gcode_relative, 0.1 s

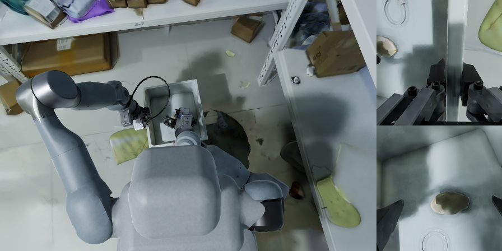R 446 -2 260, 66 10 -75, -5 -98 -18, 101. L 440 128 253, 3 -33 -95, -9 94 -33, 12. Camera -40 -23 1554, 32 -1 -95, -7 -100 -1

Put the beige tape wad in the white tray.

T1 G91 G1 X1.6 Y-12.2 Z19.8 A0.7 B-1.2 C-2.0 S101.4
T2 G91 G1 X0.0 Y0.0 Z0.0 A0.0 B0.0 C0.0 S0.0
